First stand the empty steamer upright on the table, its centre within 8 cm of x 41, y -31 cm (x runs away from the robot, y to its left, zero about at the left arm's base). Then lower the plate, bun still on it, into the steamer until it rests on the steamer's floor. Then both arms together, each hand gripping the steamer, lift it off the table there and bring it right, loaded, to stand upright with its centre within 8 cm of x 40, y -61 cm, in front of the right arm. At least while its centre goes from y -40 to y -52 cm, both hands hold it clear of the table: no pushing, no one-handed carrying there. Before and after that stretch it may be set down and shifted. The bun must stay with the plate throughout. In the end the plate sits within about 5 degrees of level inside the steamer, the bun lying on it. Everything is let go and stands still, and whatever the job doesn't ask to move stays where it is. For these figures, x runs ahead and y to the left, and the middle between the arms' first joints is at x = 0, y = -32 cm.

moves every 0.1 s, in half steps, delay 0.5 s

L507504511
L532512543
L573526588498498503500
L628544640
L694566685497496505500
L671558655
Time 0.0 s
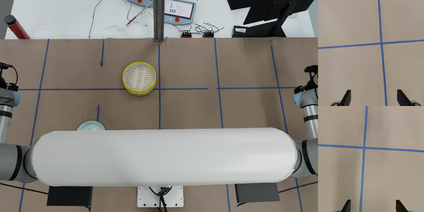C570 R709860399504600499600496504088 L286848398494600505600506493088

L728576673
L677558625
L746578642497496501500
L696562605
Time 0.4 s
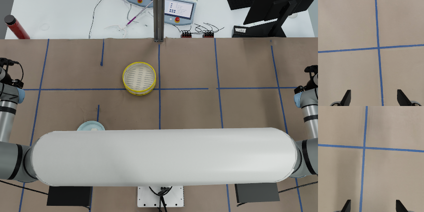C570 R709860399504600499600496504088 L296851409493600504600507493088

L777584618
L719564586
L802584589498496496500
L738564562
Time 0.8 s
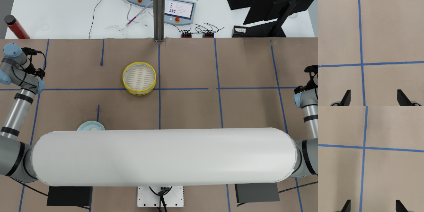C570 R709860399504600499600496504088 L323860430492600503600508495088

L812582556499496495500
L744562537499496495500
L808574525500496493500
L738554513499496495500
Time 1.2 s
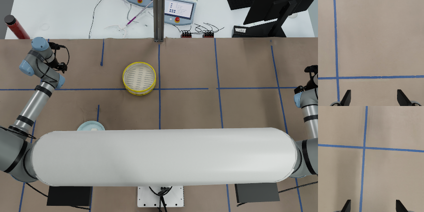C570 R709860399504600499600496504088 L348868441492600502600508496088

L786562498498496492500
L717544493499496495500
L746548480498496492500
L739542472498496492500
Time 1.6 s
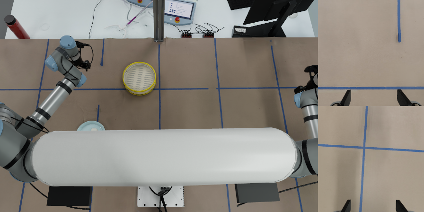C570 R709860399504600499600496504088 L381877448494600501600506497088

L707536471497496493500
L650524476499496495500
L594514484
L550508491
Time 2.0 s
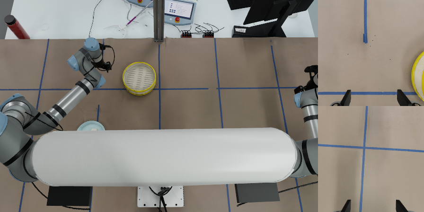C570 R709860399504600499600496504088 L415884447497600501600503499088

L526504495
L514502497
L508500498
L504500500
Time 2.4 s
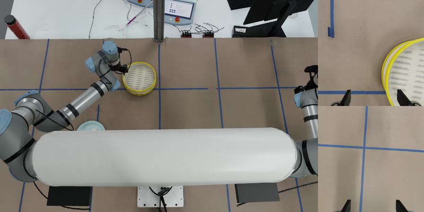C570 R709860399504600499600496504088 L435887445500600500600500501088

hold
hold
hold
hold
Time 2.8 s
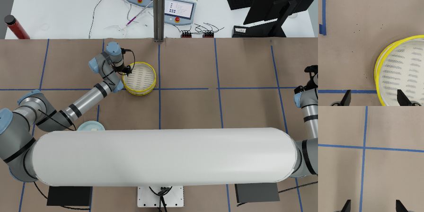C570 R709860399504600499600496504088 L437888444500600500600500501088

L505508508500500500460
L510516515500500500460
L511518516500500500460
L511526513
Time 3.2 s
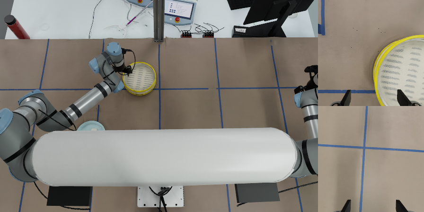C570 R709860399504600499600496504088 L437888444500600500600500501088

L508532510500500500460
L506534506500500500469
L502536504500500500484
L502532501500500500485
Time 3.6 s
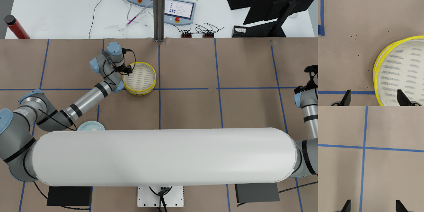C570 R709860399504600499600496504088 L438889445500600500600500501079

L500528500500500500489
L500522500
L500518500
L500514500
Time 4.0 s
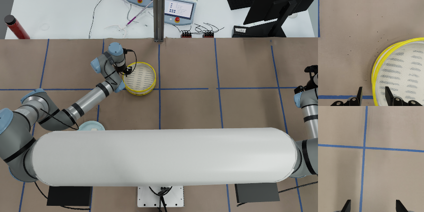C570 R709860399504600499600496504088 L439893446500600500600500501043

L500510500
L500506500500500500468
L500504500500500500468
L501502498500500500468
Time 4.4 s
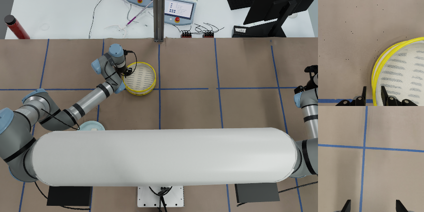C570 R709860399504600499600496504088 L439896446500600500600500501032

hold
L501500498500500500478
L500500500500500500492
L500500500500500500492
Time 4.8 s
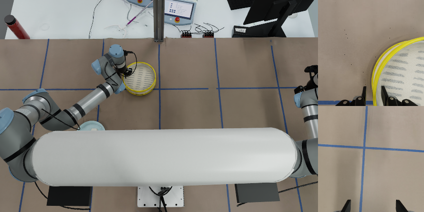C570 R709860399504600499600496504088 L439897447500600500600500501032

L500500500500500500492
hold
hold
hold
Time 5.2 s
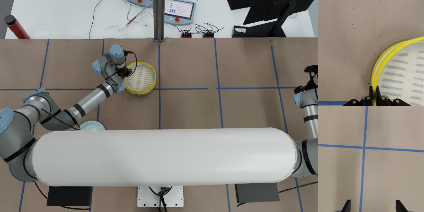C570 R709860399504600499600496504088 L439897446500600500600500501009

hold
L500492500499500497492
L500482500
L500464500499500490492
L499446502499500486492
L493440503500500488492
L496438502501500491492
L495454501
L495468501
L493482503
L493490503
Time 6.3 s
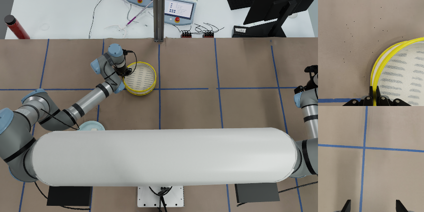C570 R709860399504600499600496504088 L440892446505600499600495501009

L493494503
L493496503
L495496501
L496498502
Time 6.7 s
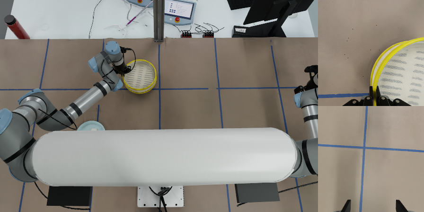C570 R709860399504600499600496504088 L440888446506600500600494501009

hold
hold
hold
hold
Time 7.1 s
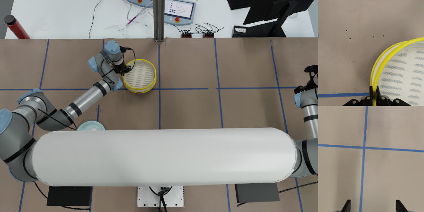C570 R709860399504600499600496504088 L439887446506600500600494501009

L513506482
L546516439
L590528374499500502492
L634536301
L617528323
L630522277
L631510248
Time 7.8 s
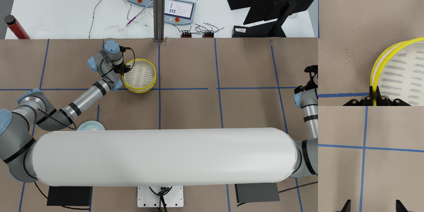C570 R709860399504600499600496504088 L440887446506600500600494501009

L605504292
L599494277
L584484291
L568482322501500498492
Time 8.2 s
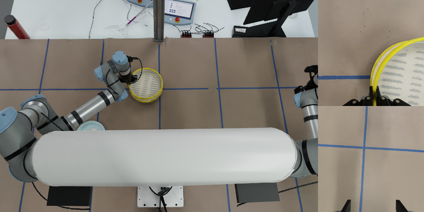C570 R709860399504600499600496504088 L454891426506600500600494501008

L546484369
L528488419
L515494455
L507498476
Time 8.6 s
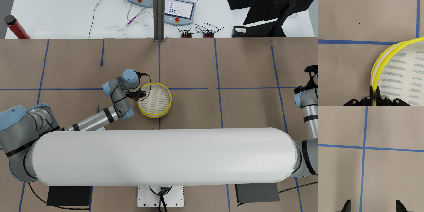C570 R709860399504600499600496504088 L467891399505600499600495501008

L506500487
L502500492
L503500495
hold
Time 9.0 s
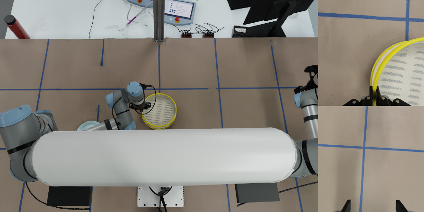C570 R709860399504600499600496504088 L472889384506600500600494501008

hold
hold
hold
hold
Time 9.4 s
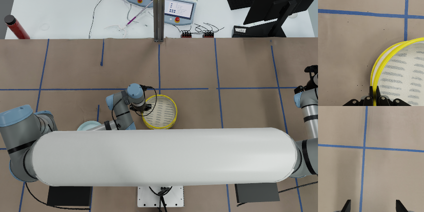C570 R709860399504600499600496504088 L472889383506600500600494501008

L499512502
L499524502
L499528502
L500532500
L500532500
L498530499
L498528499
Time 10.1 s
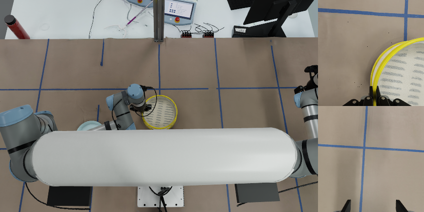C570 R709860399504600499600496504088 L473890383506600500600494501008

L498522499
L498518499
L498514499
L497512501
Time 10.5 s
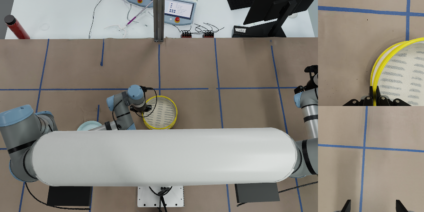C570 R709860399504600499600496504088 L473894383506600500600494501008

L499508502500500500522
L499506502500500500522
L500504500500500500522
L500502500500500500522
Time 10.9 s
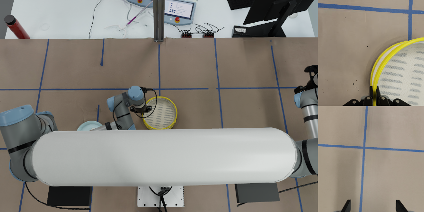C570 R709860399504600499600496504088 L473896383506600500600494501008

L498502499500500500517
hold
hold
hold
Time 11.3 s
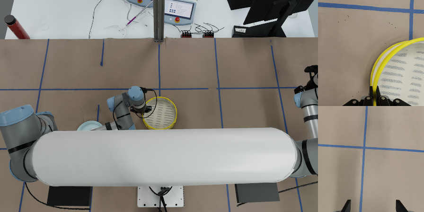C570 R709860399504600499600496504088 L473896383506600500600494501013

hold
hold
hold
hold
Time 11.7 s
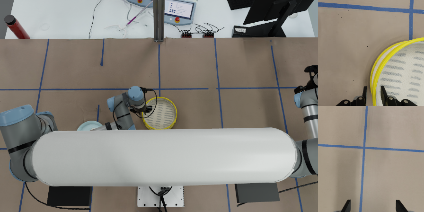C570 R709860399504600499600496504088 L472897383506600500600494501030

hold
L502486501
L502472501
L502448501
L502426501
L486404496499500483500
L472386488500500465500
L453376481499500451500
L440368475501500440500
L430364469502500436500
L423360465501500433500
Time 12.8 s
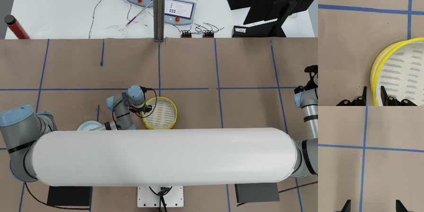C570 R709860399504600499600496504088 L472889382508600500600492501030

L439392473501500449500
L457424479500500465500
L475454487501500479500
L487474494501500491500
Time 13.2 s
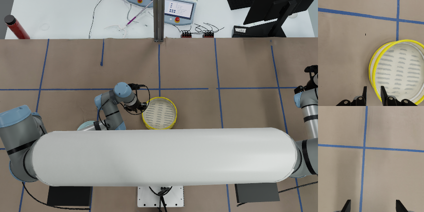C570 R709860399504600499600496504088 L467876380527596500596473501030

L494486499
L497492501
L499496502
hold
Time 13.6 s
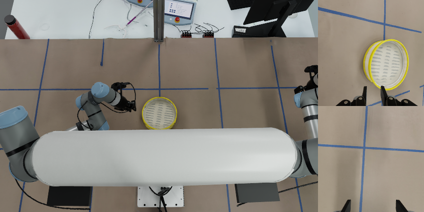C570 R709860399504600499600496504088 L460864377546589500589454501030

hold
hold
hold
L499504502
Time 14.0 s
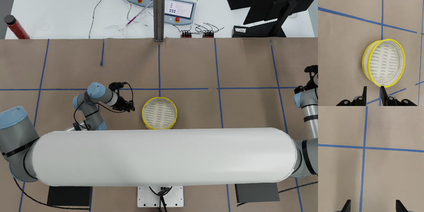C570 R709860399504600499600496504088 L459863376548588500588452501030

L489512503501500498500
L474526505
L451542508500500496500
L425558508500500493500
L401570506499500490500
L375580502499500490500
L350588496500500488500
L326590486500498488500
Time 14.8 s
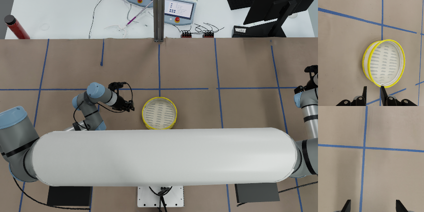C570 R709860399504600499600496504088 L458864377548588501588452501030

L306590474500498488500
L288584461500498488500
L274576448498500487500
L265566433498500487500
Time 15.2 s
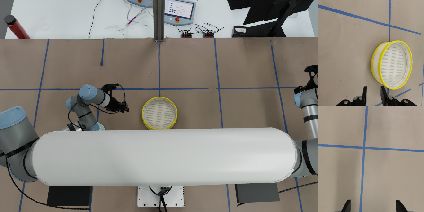C570 R709860399504600499600496504088 L446873378552586500586448501030

L262554419498500487500
L265542409500500488500
L273528400500500488500
L288518398500500488500
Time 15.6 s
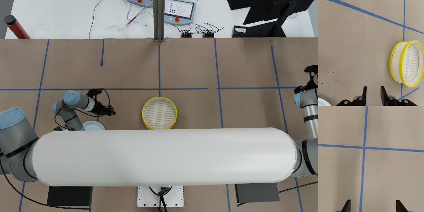C570 R709860399504600499600496504088 L422884375556583501583444501030

L308508400501500491500
L334500407500502493500
L365496421500502493500
L402494438
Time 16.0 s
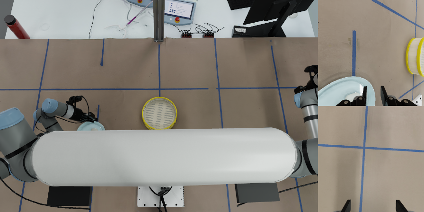C570 R709860399504600499600496504088 L395890366560580501580440501030

L436496459
L462498474
L479498485
L489500491
